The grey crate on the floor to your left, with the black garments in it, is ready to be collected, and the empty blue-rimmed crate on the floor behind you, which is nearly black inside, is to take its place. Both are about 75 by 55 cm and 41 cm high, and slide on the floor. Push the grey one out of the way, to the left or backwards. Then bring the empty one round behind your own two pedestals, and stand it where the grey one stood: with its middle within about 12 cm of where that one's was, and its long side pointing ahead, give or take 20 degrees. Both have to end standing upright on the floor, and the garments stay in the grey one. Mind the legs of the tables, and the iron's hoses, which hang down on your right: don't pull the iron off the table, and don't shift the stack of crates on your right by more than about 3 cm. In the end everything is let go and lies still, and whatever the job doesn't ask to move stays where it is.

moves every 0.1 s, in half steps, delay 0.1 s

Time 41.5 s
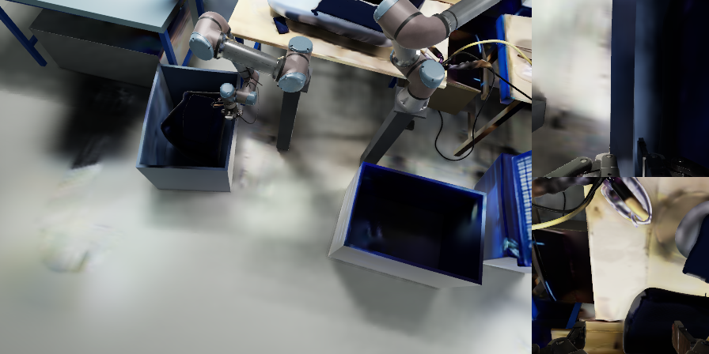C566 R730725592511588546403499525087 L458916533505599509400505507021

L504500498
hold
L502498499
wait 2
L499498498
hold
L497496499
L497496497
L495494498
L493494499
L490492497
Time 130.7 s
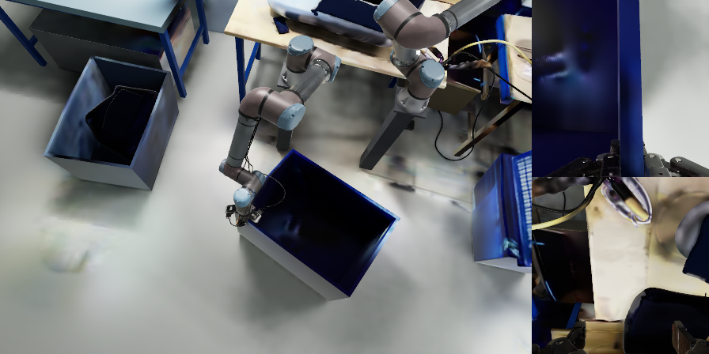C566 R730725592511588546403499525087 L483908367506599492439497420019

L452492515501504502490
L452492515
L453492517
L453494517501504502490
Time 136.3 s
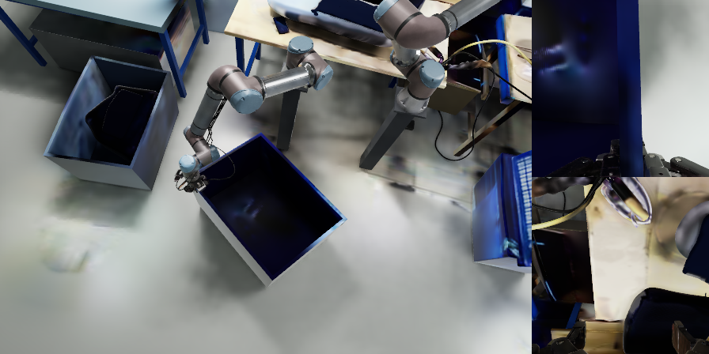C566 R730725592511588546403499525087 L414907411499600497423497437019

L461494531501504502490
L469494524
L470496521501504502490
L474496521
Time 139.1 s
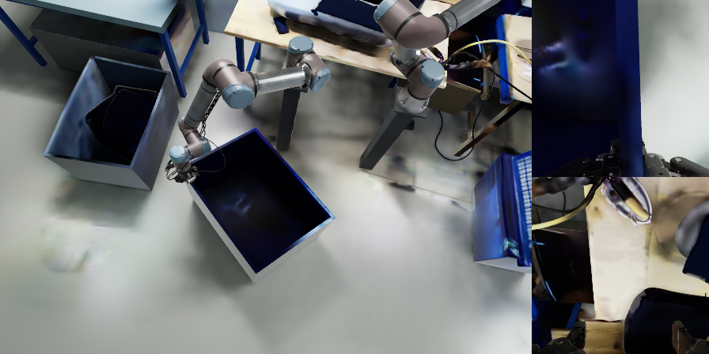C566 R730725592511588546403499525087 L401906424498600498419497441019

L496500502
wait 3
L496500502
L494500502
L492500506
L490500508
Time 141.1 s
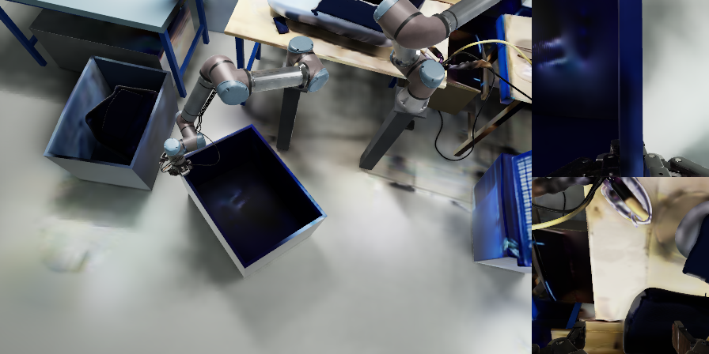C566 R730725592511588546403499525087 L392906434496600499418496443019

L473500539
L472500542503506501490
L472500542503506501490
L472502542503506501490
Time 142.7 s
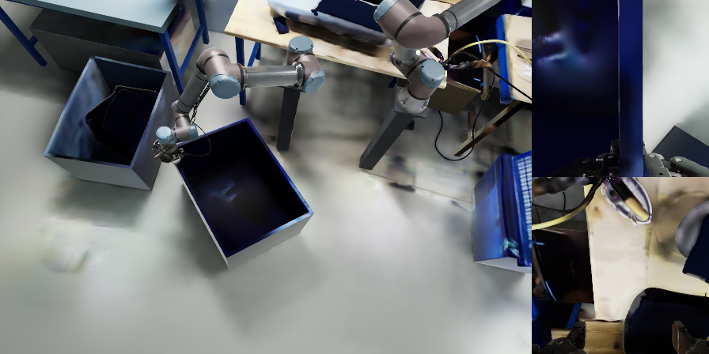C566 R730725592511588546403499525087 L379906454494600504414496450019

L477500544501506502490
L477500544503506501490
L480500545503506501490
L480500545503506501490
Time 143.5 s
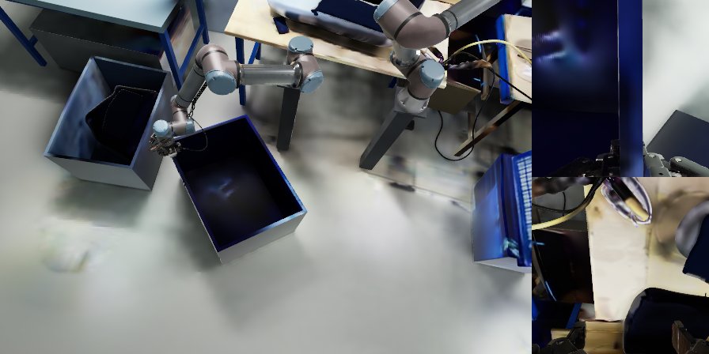C566 R730725592511588546403499525087 L374906464493600505411496454019

L482500546503506501490
L480500547503506503490
L480500547503506503490
L480500547503506501490
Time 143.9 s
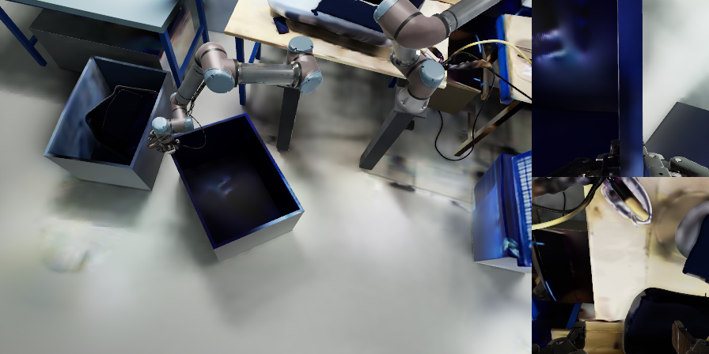C566 R730725592511588546403499525087 L371906469493600506410496456019

L483500548503506501490
L486502545
L486502545503506501490
L487502547
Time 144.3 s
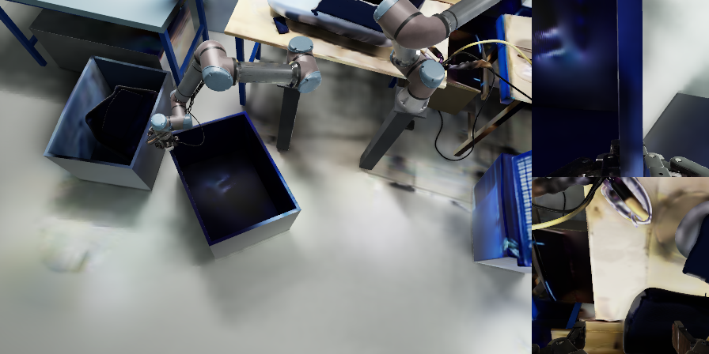C566 R730725592511588546403499525087 L369906474492599507409496458019

L487502547503506501490
L487502548503506501490
L487502548503506501490
L487502548503506501490
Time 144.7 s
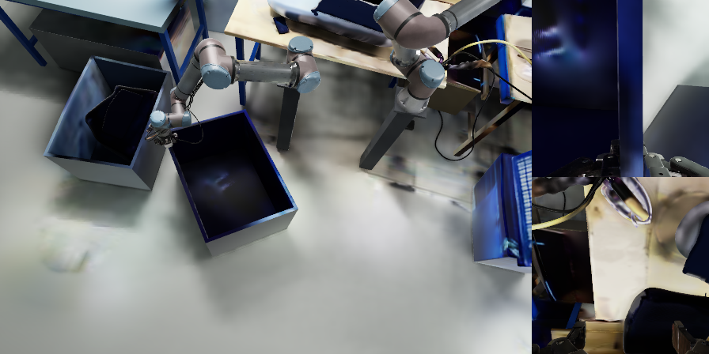C566 R730725592511588546403499525087 L367906481492599509408496460019

L488502550503506501490
L488502546503506501490
L489502548503506501490
L491502547503506501490
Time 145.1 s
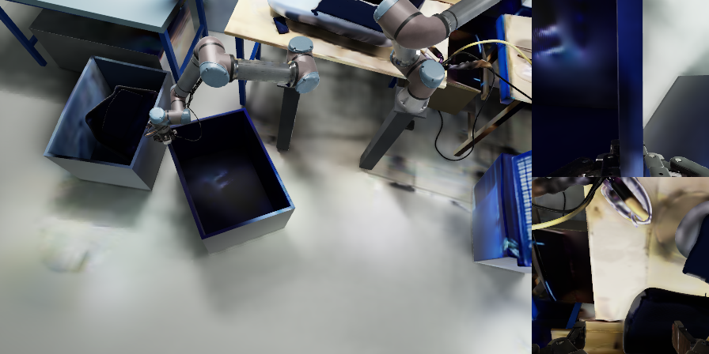C566 R730725592511588546403499525087 L365906486491599510407496462019

L492502549503506501490
L492502549503506501490
L492500549503506501490
L491500551503506501490
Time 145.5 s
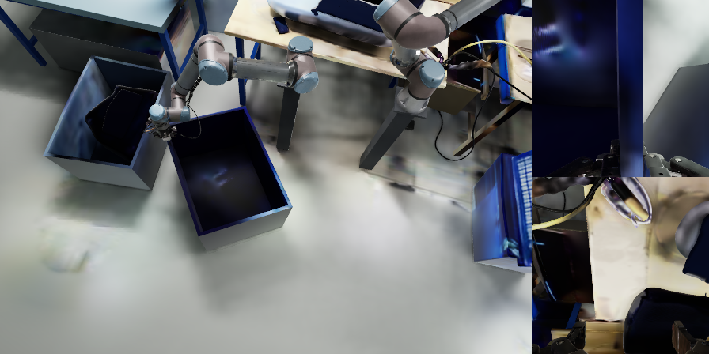C566 R730725592511588546403499525087 L364906492491599511407496465019

L491500551503506501490
L491500547503506501490
L491500547503506501490
L493498546503506501490
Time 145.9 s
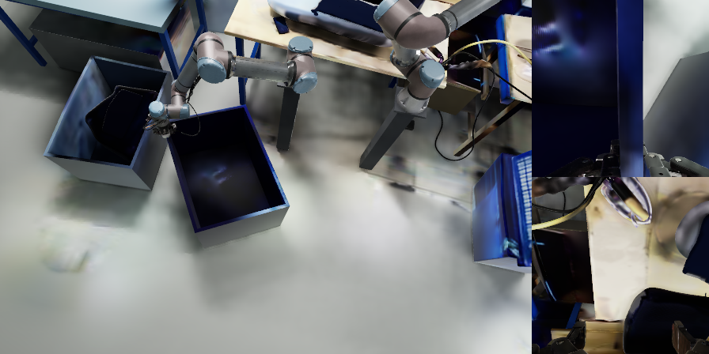C566 R730725592511588546403499525087 L363906497491599512406496467019

L494500548503506501490
L494500550503506501490
L494498550503506501490
L493498551503506501490
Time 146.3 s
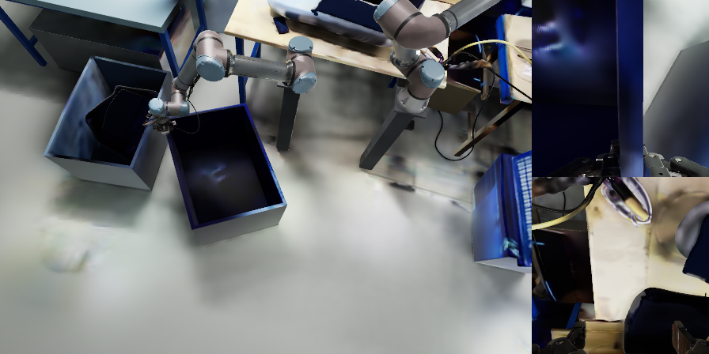C566 R730725592511588546403499525087 L362906503491599513405496469019

L493498551503506501490
L494498548503506501490
L494496548503506501490
L496498549503506501490
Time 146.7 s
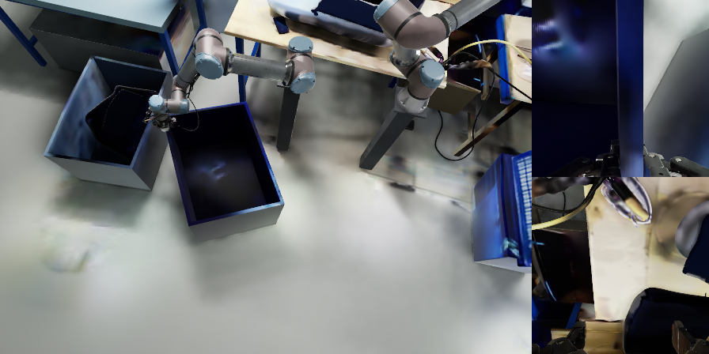C566 R730725592511588546403499525087 L361906509491599514404496472019

L496496549503506501490
L497496551503508501490
L495496552503508501490
L495496552503508501490
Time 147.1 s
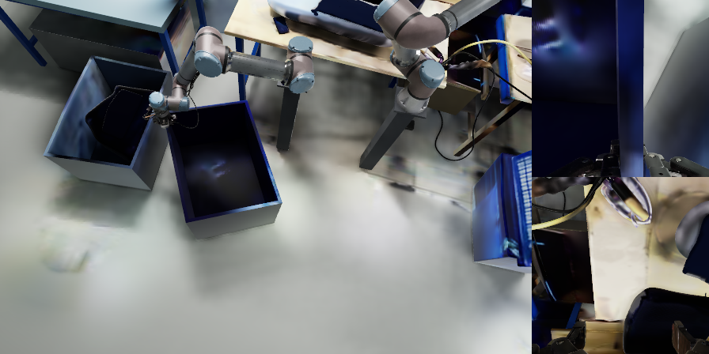C566 R730725592511588546403499525087 L361907515492599515404496474019

L493494551503508501490
L494494548503506501490
L496494547503506501490
L496494549503506501490
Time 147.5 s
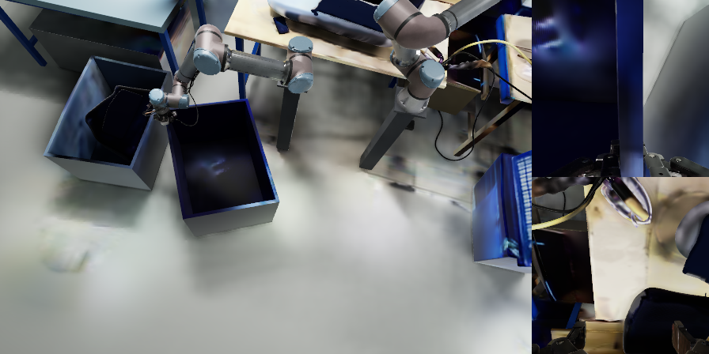C566 R730725592511588546403499525087 L361907520492598516403496477019

L496494549503506501490
L497494551503506501490
L497494551503506501490
L497494551503506501490
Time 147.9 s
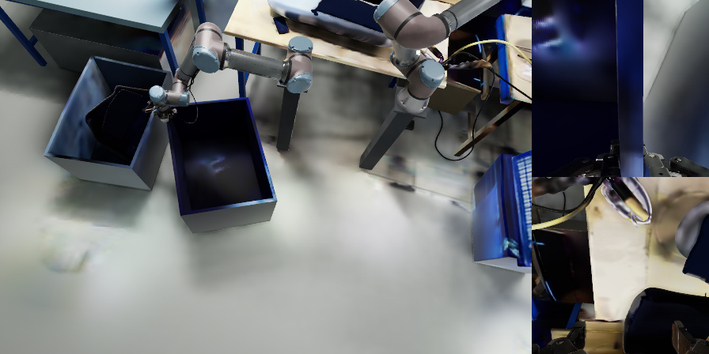C566 R730725592511588546403499525087 L361907526493598517402496479019

L497494551503506501490
L498492548503506501490
L498492548503506503490
L498492548505506502490
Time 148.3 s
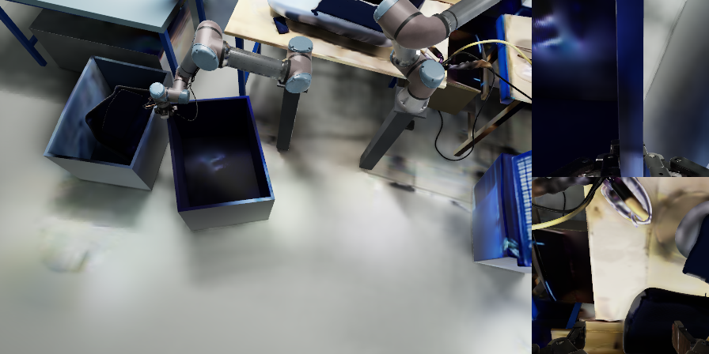C566 R730725592511588546403499525087 L361907532493598518402497482019

L499492550505508502490
L499492550504508500490
L500494552503508501490
L500494552503508501490
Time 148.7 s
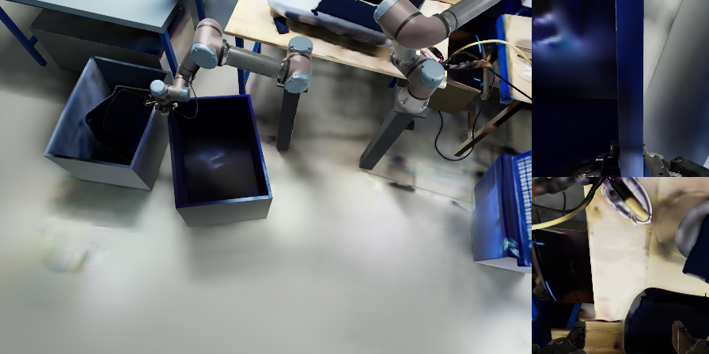C566 R730725592511588546403499525087 L361907538493598520401496484019

L502494551503506501490
L501494549503506501490
L501494549503506501490
L503494549503506501490
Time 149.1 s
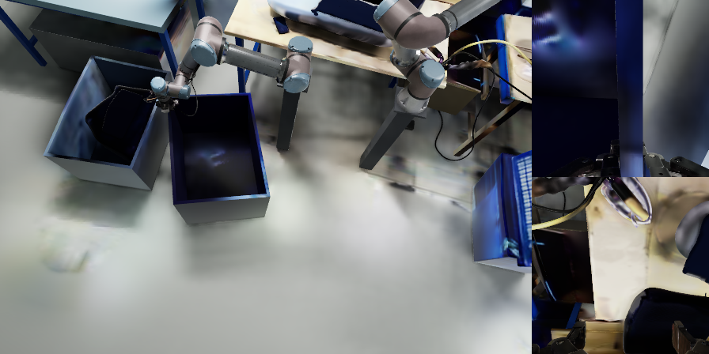C566 R730725592511588546403499525087 L361907544494598521401497487019

L503494549503506501490
L503494550503506501490
L503494550503506501490
L503492550503506501490
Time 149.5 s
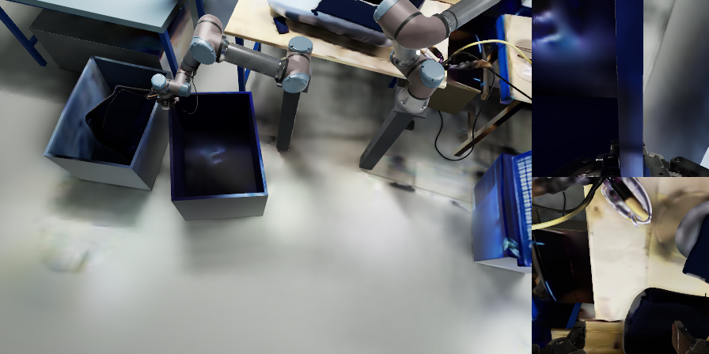C566 R730725592511588546403499525087 L362907550494597522401497490019

L503492550503508501490
L503492549503508501490
L503492549503508503490
L503492550503506503490
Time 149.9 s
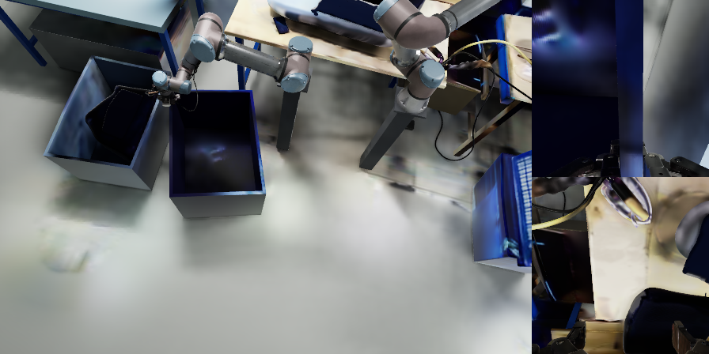C566 R730725592511588546403499525087 L363907556495597523400497492019

L505492550505506502490
L506494552504506500490
L506494552504506500490
L506494552503506501490
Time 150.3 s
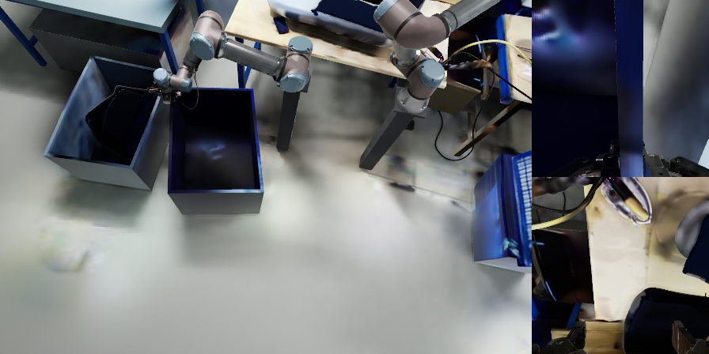C566 R730725592511588546403499525087 L363907561495597524400496495019

L506494552503508501490
L506494547503506501490
L506494547503506501490
L507494549503506501490
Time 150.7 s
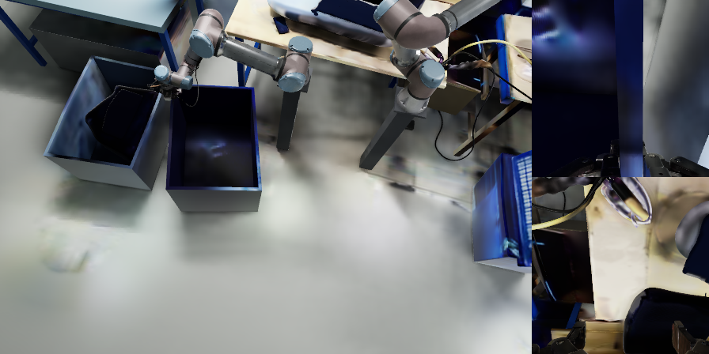C566 R730725592511588546403499525087 L364907567496597525400496498019

L507494549503506501490
L508494551503508501490
L508494551504508500490
L510494550504508500490
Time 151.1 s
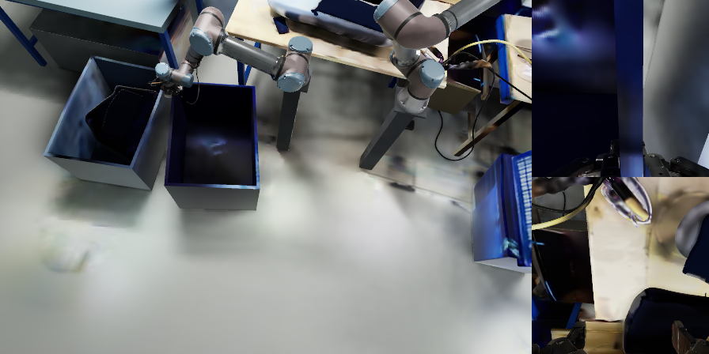C566 R730725592511588546403499525087 L365907572496596526400496500019

L510496550504508500490
L509496548503506501490
L509496548503506501490
L511498547503506501490
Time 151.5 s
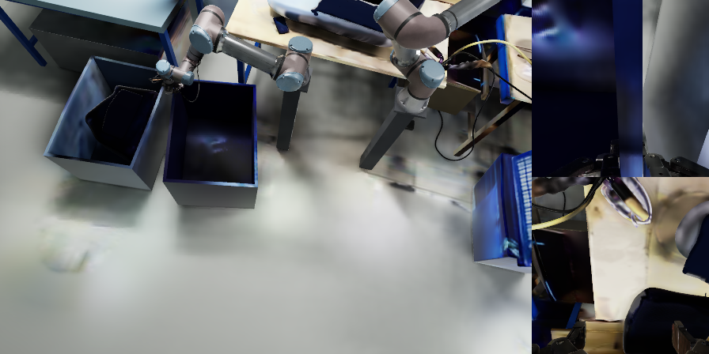C566 R730725592511588546403499525087 L366906579497596528400496503019

L512498549503506501490
L513498549504506498490
L513498549504506498490
L513498549504506498490
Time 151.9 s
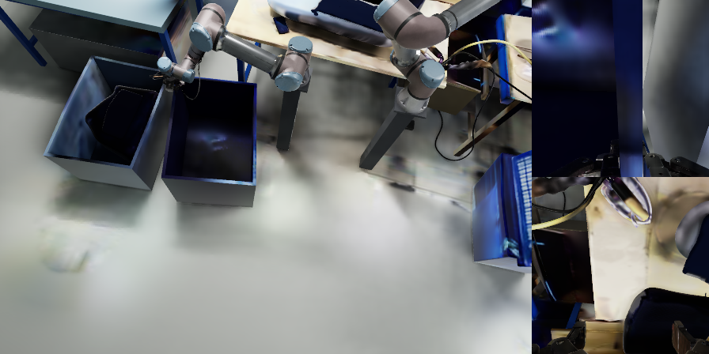C566 R730725592511588546403499525087 L367906584498596528400496505019

L513500549502506499490
L513500547502506499490
L515500548503506501490
L515500548503508501490
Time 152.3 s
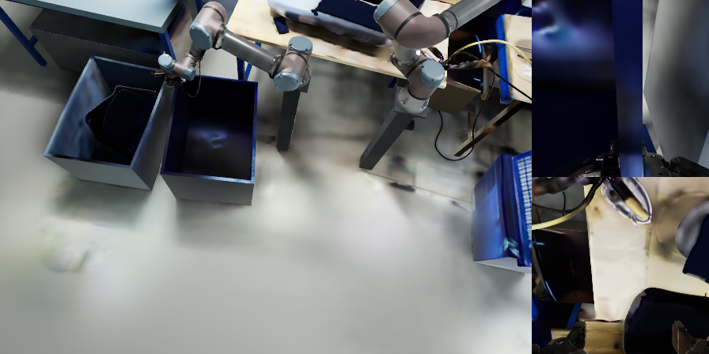C566 R730725592511588546403499525087 L369906589499596529400496508019

L515500548504508500490
L517502547504508498490
L517502547504508498490
L517502547502506499490
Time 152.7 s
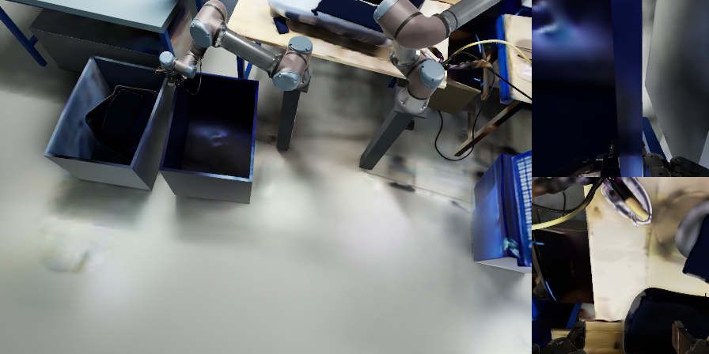C566 R730725592511588546403499525087 L371906596500595531401496511019

L515500548502506499490
L515500548502506499490
L514500544502506499490
L513500542503506501490
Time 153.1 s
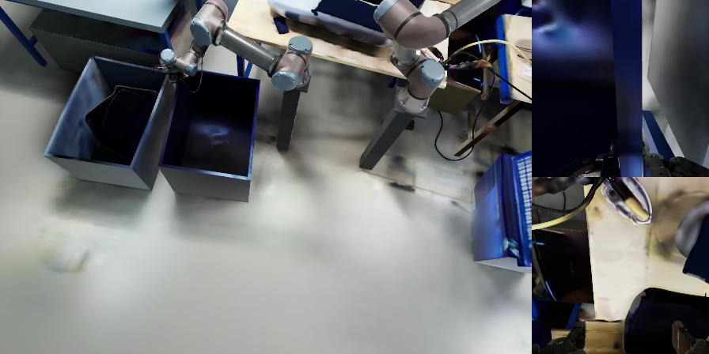C566 R730725592511588546403499525087 L373906601501595531401496513019

L511500539
L512500534503504501490
L510500530
L511500528502504499490
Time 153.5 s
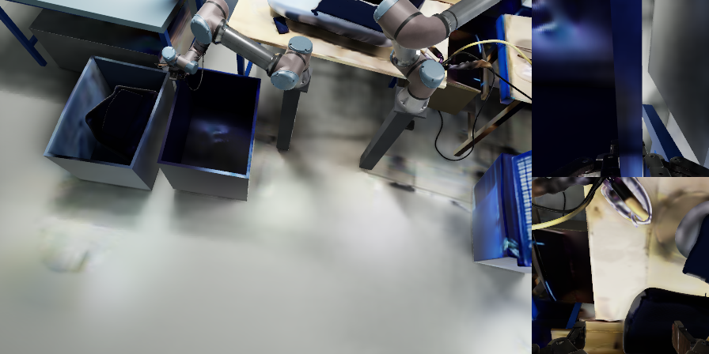C566 R730725592511588546403499525087 L374906606501595532401496515019

L510502524
L511502521
L508502520502504499490
L508502519
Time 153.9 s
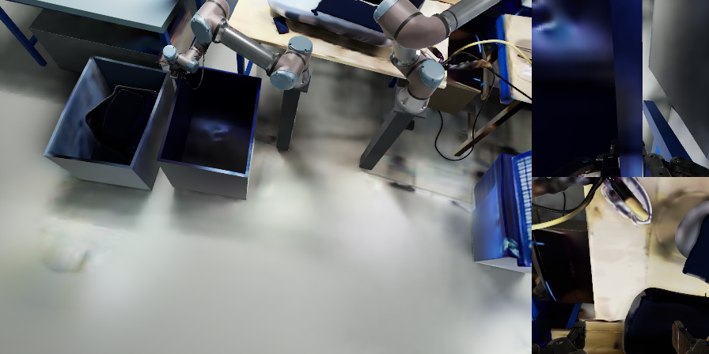C566 R730725592511588546403499525087 L375906609501595532401496516019

L507500517
L506500515
L505500513
L505500513
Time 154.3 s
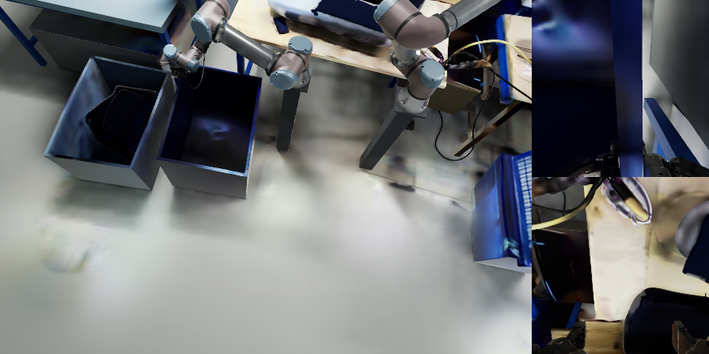C566 R730725592511588546403499525087 L375906610502595533402496517019

L505500511502502499490
L505500511
L504500509
L504500509
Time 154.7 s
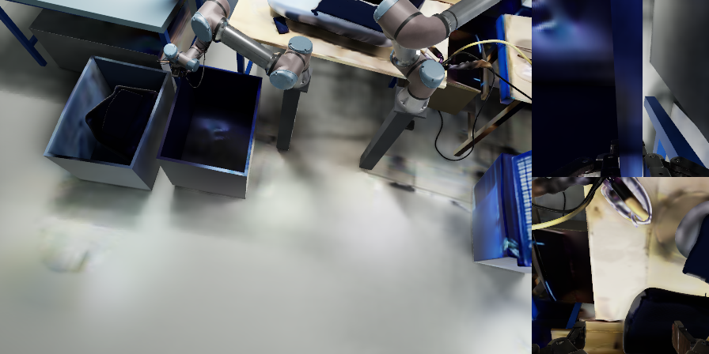C566 R730725592511588546403499525087 L376906612502594533402496518019

L504500509
L504500509
L504502509
L504502509
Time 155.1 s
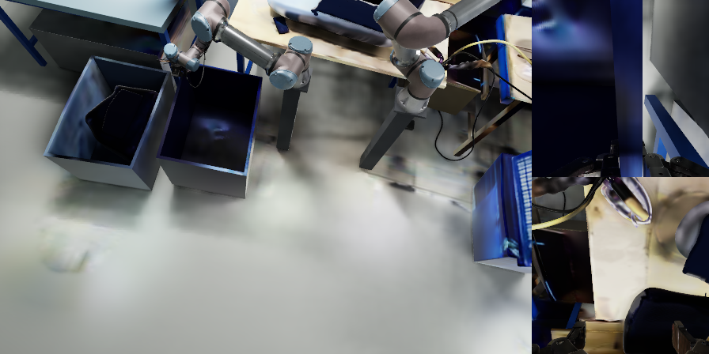C566 R730725592511588546403499525087 L376906613502594533402496518019

L503502507
L503500507502502499490
L503500507
L502500506
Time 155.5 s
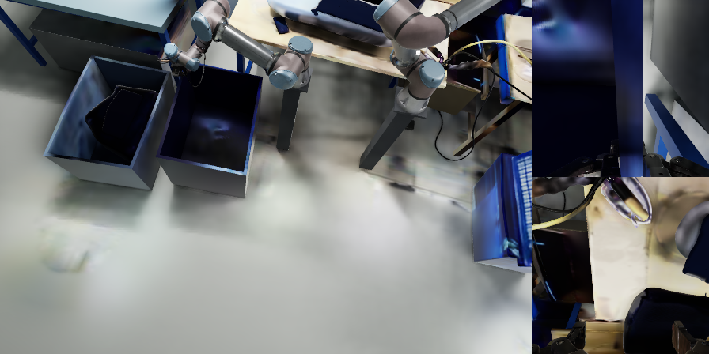C566 R730725592511588546403499525087 L377906614502594533402496518019

L502500506
hold
hold
hold
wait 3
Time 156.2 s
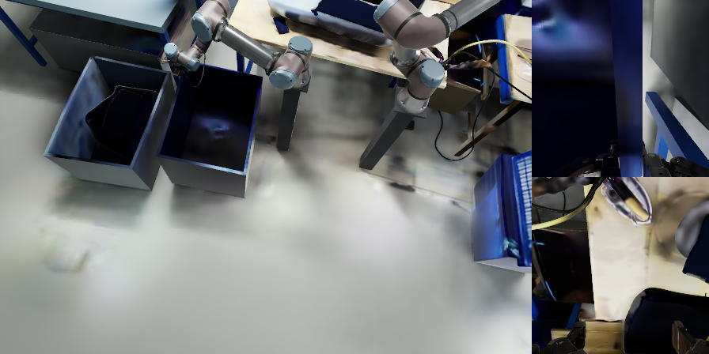C566 R730725592511588546403499525087 L377906614503594534402496519019

L497504499
L496508500499498498490
L496510500
L493512499498496496490
L493514499498496496490
L493514499498494496490
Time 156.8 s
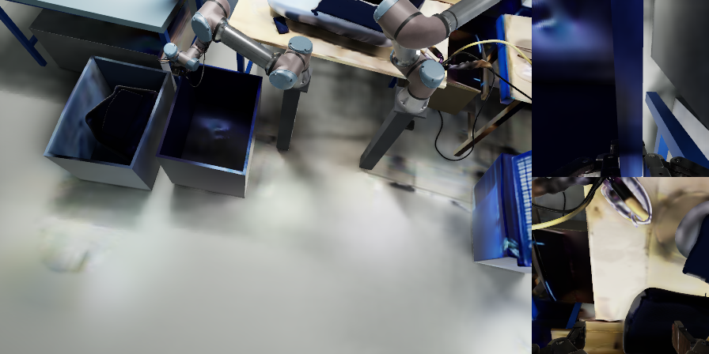C566 R730725592511588546403499525087 L376907615504594534402497519019

L491514499498494496490
L490516497498494496490
L490516497498496496490
L492516497498496496490
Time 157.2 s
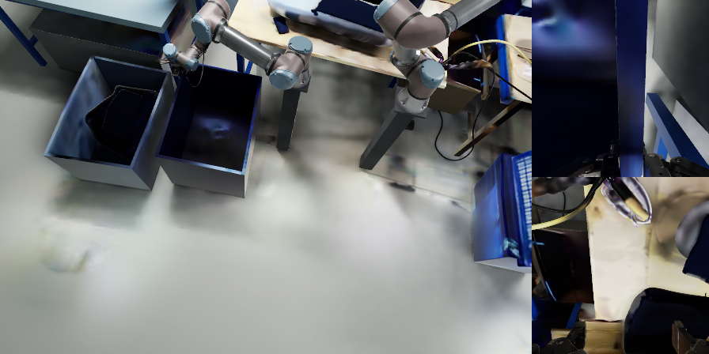C566 R730725592511588546403499525087 L375909615504594533401498517019

L492514497
L494512496
L496508495
L498506494
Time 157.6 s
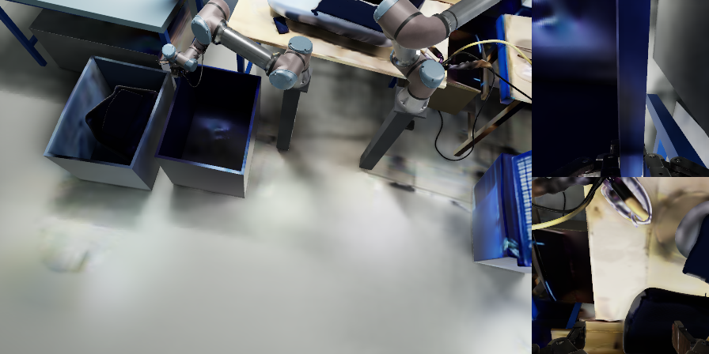C566 R730725592511588546403499525087 L374910615505594533401499516019

L500504494
L500504494
L500504496
L500502496
L502502495
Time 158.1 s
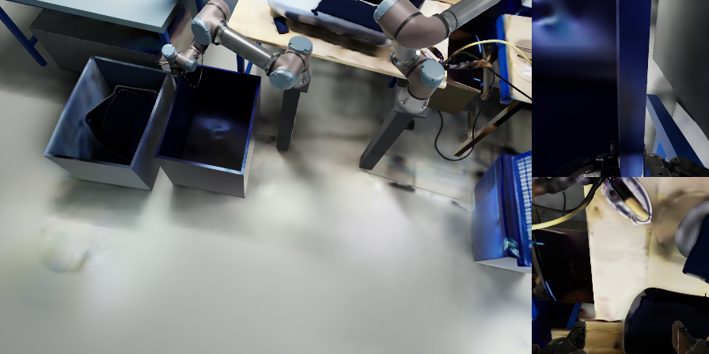C566 R730725592511588546403499525087 L374910615505594533401500516019

L503502497
hold
hold
hold
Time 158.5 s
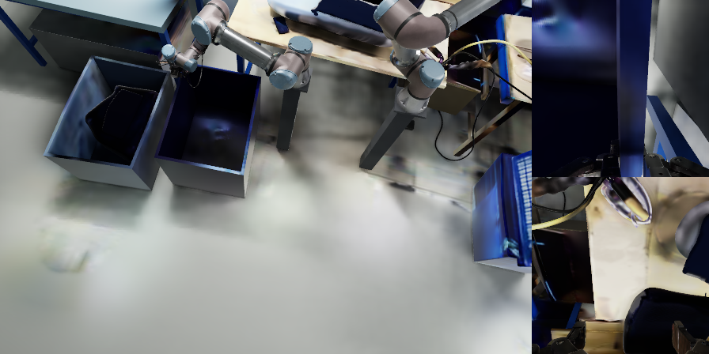C566 R730725592511588546403499525087 L374911615505594533401500515019

hold
hold
L499498503502500499514
hold
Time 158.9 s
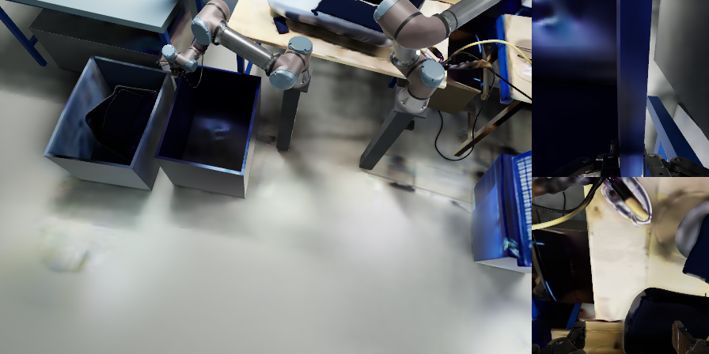C566 R730725592511588546403499525087 L374911614505594533401500515019

hold
hold
L499500503500500500496
L500500500500500500489
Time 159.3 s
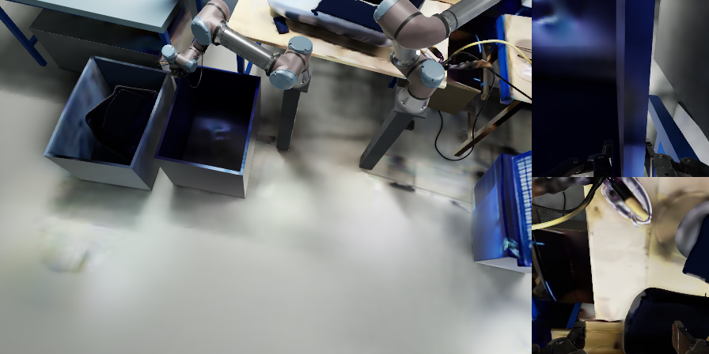C566 R730725592511588546403499525087 L374910615505594534401500515033

L500502500500500500489
L502502499500500500489
hold
hold
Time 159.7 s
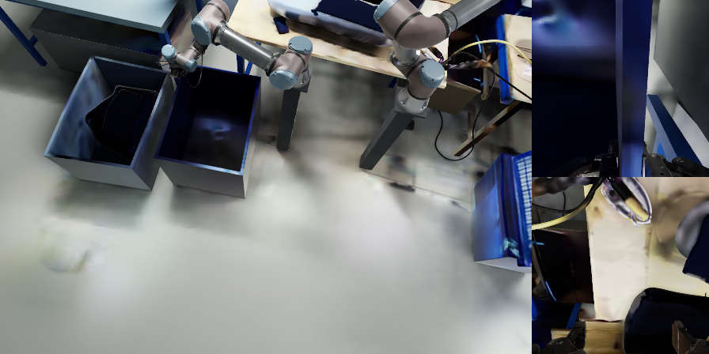C566 R730725592511588546403499525087 L374910615505594534401500515022

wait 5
L502500499497500499509
L502500499497500499509
L502500499497500499509
L500500500500500500508
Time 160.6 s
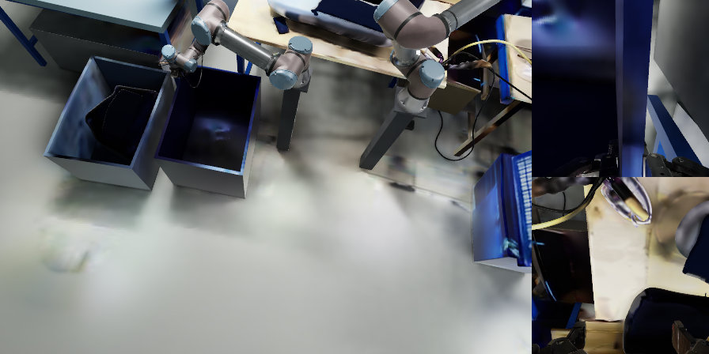C566 R730725592511588546403499525087 L374911615505594533401500515026

L497498503
L497496503
L496496502
L496498502
hold
